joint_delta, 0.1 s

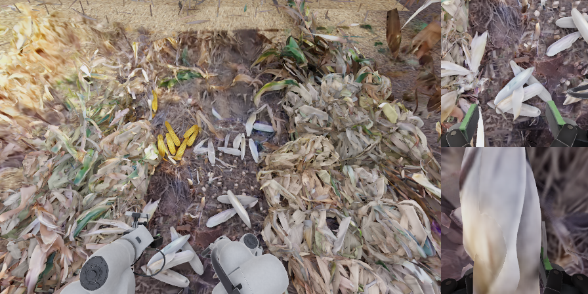R joints 43 33 -14 -143 70 165 22, 361 -104 209, -7 9 -99, -85 -53 1, 65. L joints 5 -63 6 -162 2 127 10, 346 296 682, 47 2 -88, 0 -100 -2, 90. Camera 146 -10 1547, 61 4 -79, 6 -100 0

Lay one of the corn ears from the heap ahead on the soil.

R491513508509514510475460 L500500500500500500500501
